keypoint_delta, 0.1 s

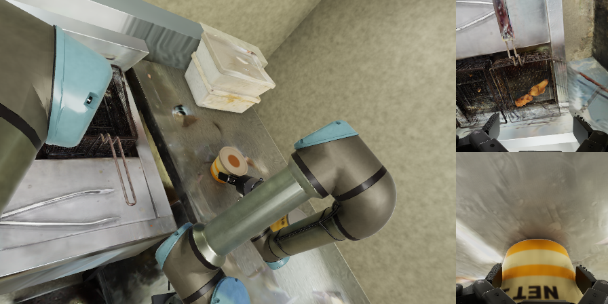R 539 725 711, -11 71 70, -99 0 -16, 88. L -223 358 380, -15 88 45, -95 0 -32, 88. Camera 776, 43 58 68, 80 -60 0

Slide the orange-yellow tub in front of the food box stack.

R493500545504501498503501503
